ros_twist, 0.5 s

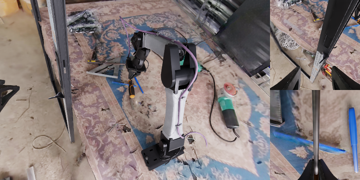R 400 -247 60, -10 23 -97, -28 -94 -19, 5. L 310 198 297, 60 -56 -57, -68 -74 2, 39. Camera 22 23 675, 40 -36 -84, -38 -90 20

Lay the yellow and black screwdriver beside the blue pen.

right_twist: {linear: {x: 0.002, y: -0.144, z: -0.005}, angular: {x: 0.02, y: 0.01, z: 0.33}}
right_gripper: {position: 0.000}
left_twist: {linear: {x: 0.000, y: 0.000, z: 0.000}, angular: {x: 0.00, y: 0.00, z: 0.00}}
left_gripper: {position: 0.038}
